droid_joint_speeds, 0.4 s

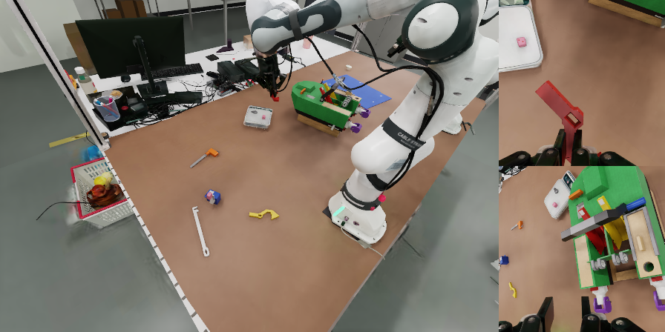R joints 47 -27 8 -144 30 157 36, 301 -57 410, 28 63 -72, 5 -76 -65, 30. L joints -21 -2 25 -117 -14 105 73, 499 513 290, -14 -28 -95, -87 -42 25, 10. Camera -50 1170 752, 47 -48 -74, -66 -75 7

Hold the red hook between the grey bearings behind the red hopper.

[-0.20, -0.05, 0.28, -0.02, 0.01, 0.07, 0.58, 0.66, -0.07, 0.03, -0.07, 0.08, -0.14, -0.07, 0.33, 1.00]
